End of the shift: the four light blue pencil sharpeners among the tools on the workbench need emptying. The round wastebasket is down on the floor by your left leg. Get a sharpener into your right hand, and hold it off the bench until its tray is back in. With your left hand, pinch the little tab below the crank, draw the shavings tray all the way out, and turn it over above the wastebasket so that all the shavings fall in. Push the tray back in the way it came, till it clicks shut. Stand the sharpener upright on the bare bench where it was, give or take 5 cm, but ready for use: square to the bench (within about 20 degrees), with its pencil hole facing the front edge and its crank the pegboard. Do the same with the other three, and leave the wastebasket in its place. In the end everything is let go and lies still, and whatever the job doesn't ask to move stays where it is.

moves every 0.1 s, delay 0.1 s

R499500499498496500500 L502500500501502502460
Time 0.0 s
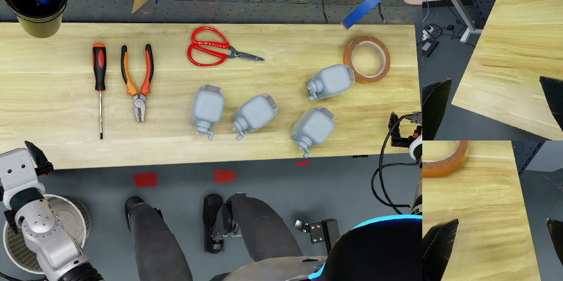C578 R649705288521563575597478492082e613648228 L443697265451552570587531538075e494656198

R498500498496492500500 L503499500502504503460
R496499496494486499500 L507498499504510507460
R494497495493483499500 L511498498505514510466
R491496491491482498500 L517496497507516513479
R488495489491482498500 L521495497507517513492
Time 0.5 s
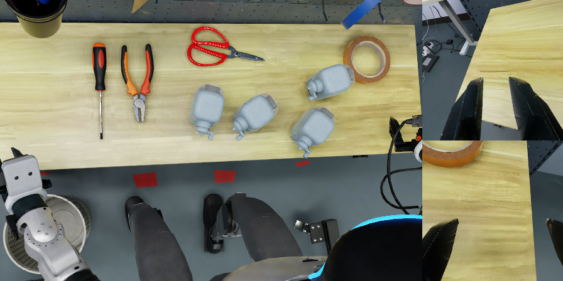C578 R646704285505570571596478514082e616646226 L447696265457541581588540527017e495656197

R485493489492481497500 L526494496507518513500
R483491491493481497500 L529493496507518513500
R481490488493481497500 L532493495507518513500
R480489487493482496500 L532494494508518513500
R479488488493482496500 L532494492507518513500
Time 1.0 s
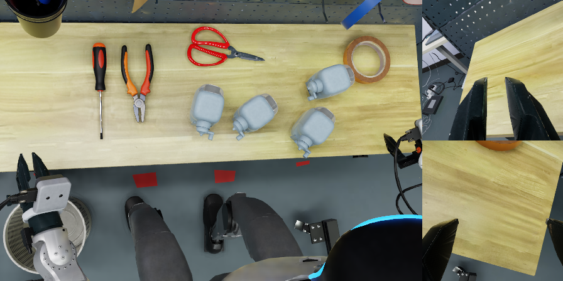C578 R638701279489578561587478544082e620644217 L460692263474523594583555509016e495655196

R479488490494482495500 L533495492507518513500
R480488492494482495500 L533494492507518513500
R481489493494482494500 L534496492506518512500
R482489496495482494500 L534496490506518511500
R482490496495483493500 L533496490506517511500
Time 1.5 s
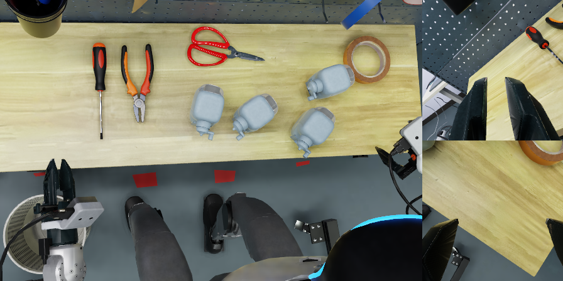C578 R628697276479585549569477569082e623641213 L474688260496508600570571497016e492654198

R481490499495483493500 L533497490506518511500
R482490501495483492500 L534497491505518512500
R482490506496483492500 L534497491505518512500
R482489509497483492500 L532496491506517513500
R482490512497483492500 L532497491506518513500
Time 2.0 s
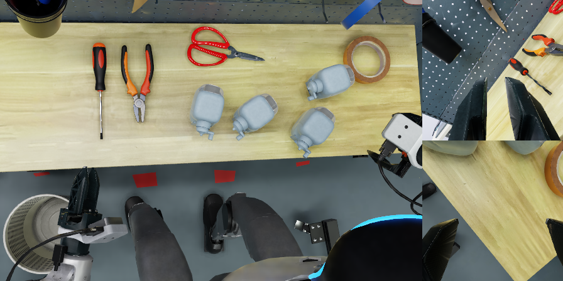C578 R618693277476590537545477586082e624638217 L488685256522499598554583489016e490653197

R483490513497483491500 L531496491506517513500
R484490516498483490500 L531496491507517513500
R484491518498483490500 L531495492507517513500
R484491520499483490500 L532496492507517513500
R485492521499483491500 L531495491507517513500
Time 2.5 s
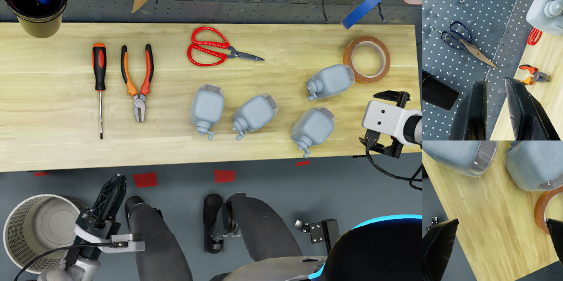C578 R610689285479594528518475595082e623636226 L500683253545495589536593487016e489651195

R485493520499484491500 L530495491507517513500
R487494519500485492500 L527496492506515512500
R493496514500490494500 L520497494504511509500
R495497512501490494500 L517499495504510508500e491491499
R495496512502491495500 L514499495504510508500e489491501
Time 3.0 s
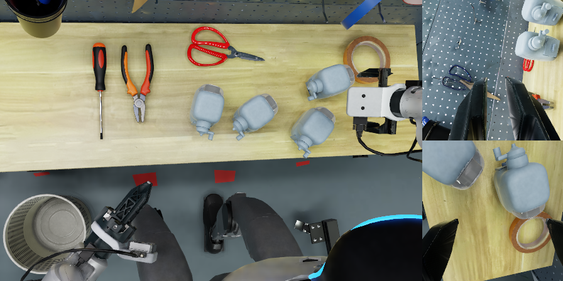C578 R604687292484596523492476597082e619635236 L512681249566497575515598491016e488649192

R494495512502491495500 L512498496504508506500
R496495510502493497500 L510499497502505503500
R497495509502492497500 L508500496502506505500
R496495509502491496500 L509501495502508507500
R495495511503489495500 L509500495503510508500e489492505
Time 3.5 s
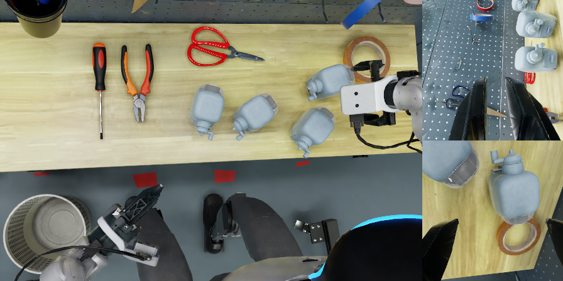C578 R602686294486597522479476595082e618634239 L515680248573498568507600495016e485647193

R497495509503493497500 L507501497502507505500e489492506
R498496507503493497500 L505500498502505503500
R497495508503491497500 L505500499502503502500
R498494508503493497500 L502500499502502502500
R499495506503497499500
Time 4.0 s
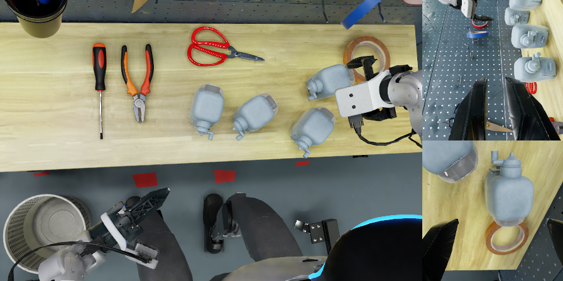C578 R601686296490597521464476590082e617633241 L518680247579501561500600499016e482645195

R499496505
R498495505
R499495505
R499496505
R500496505
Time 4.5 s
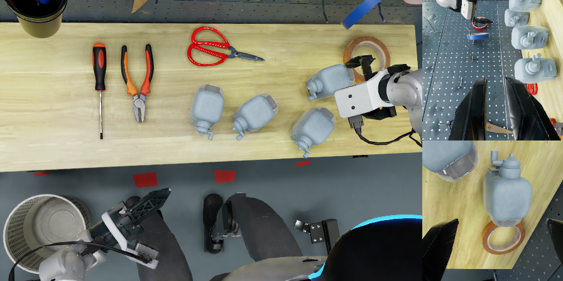C578 R601686296490597522464475590082e617633242 L518681247580501560499600499016e482645195

R500497504
R500498502
R499498502
hold
hold
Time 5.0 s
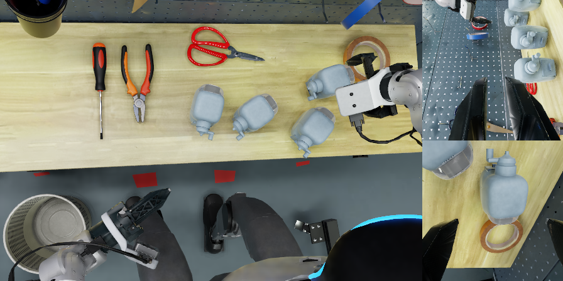C578 R601685297489597524464474590082e616634242 L518681247580501560499600499016e482645195

hold
hold
R499509503503500502500
R499518506506500503500
R499527509507500503500
R500529508505500502500
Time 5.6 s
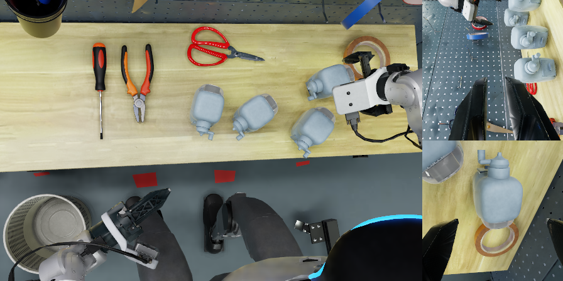C578 R600691300486594531466466588082e614635242 L518681247580501560499600499016e482645195

R501527506503500501500
R501521506503500500500
R501517504503499500500
R501512501
R501510500501499500500
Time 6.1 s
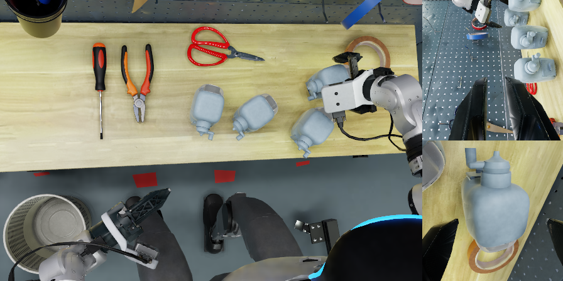C578 R600698303484592536467461586082e610638244 L518681247580501560499600499016e482645195

R500509501502499500500
R499510501502499501500
R500510501503499500500
R500510501502499500500
R500509501502499500500
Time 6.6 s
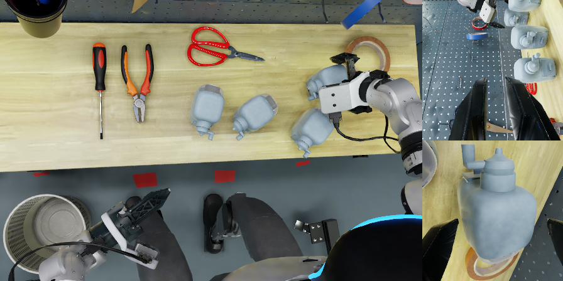C578 R599701304483590540468457584082e608639245 L518681246580501560499600499016e482645195

R500507499
R501505498
R500503498
R499502498
R499502498
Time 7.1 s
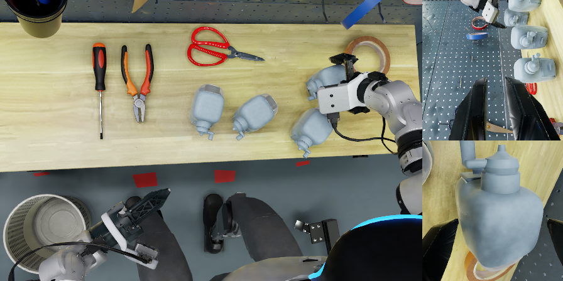C578 R600703304483590540468456584082e607639246 L518681246580501560499600499016e482645195

R499501498
hold
hold
hold
hold
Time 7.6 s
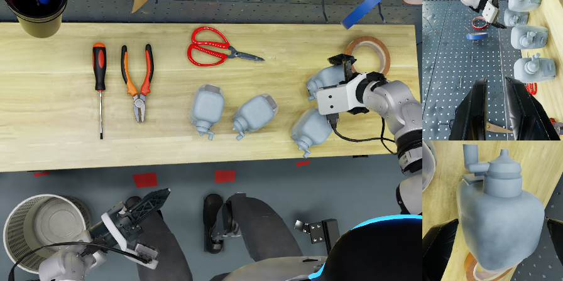C578 R599703304483590540467457584082e607639246 L518681246580501560499600499016e482645195

hold
R501501500500500500460
R501501500500500500460
R501501500500501500460
R500500500500500500460
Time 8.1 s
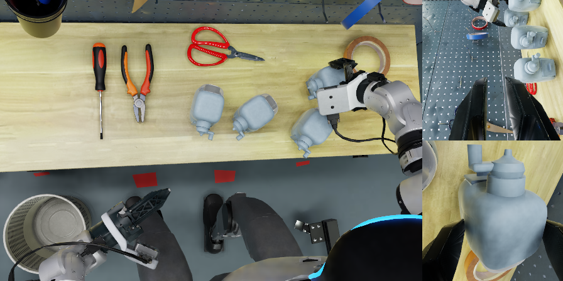C578 R600703304483590540467457584067e607639246 L518681246580501560499600499016e482645195

R500500500500500500460
R499500500500500500460
R501491499500506500490
R502481498500512500490
R502477498501518502490
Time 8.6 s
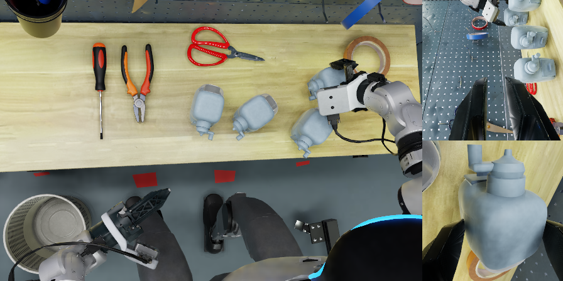C578 R601702302487592538470460587067e609640244 L518681246580501560499600499016e482645195

R501476501503521503490
R506479498503523502490
R512479495503523501490
R515478493503523501490
R516478492503523501490
